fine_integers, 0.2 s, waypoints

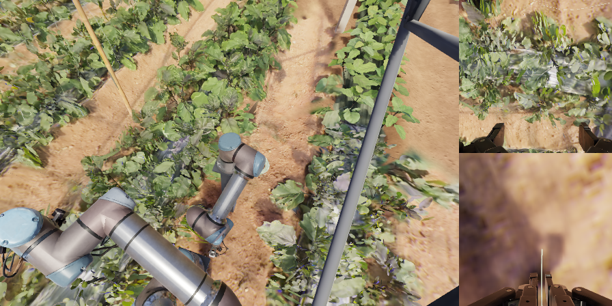R 7 42 95, 11 0 -99, -89 45 -10, 11. L 366 362 1214, 46 -1 -89, -1 100 -1, 88. Camera -215 348 1941, 17 -52 -83, -95 -32 0
721,4205,9549,-16046,25897,-919,1133,36595,36163,121433,-211,26669,-132,8758

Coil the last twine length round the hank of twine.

742,4203,9346,-16052,25893,-912,1091,36596,36163,121433,-211,26669,-131,8760
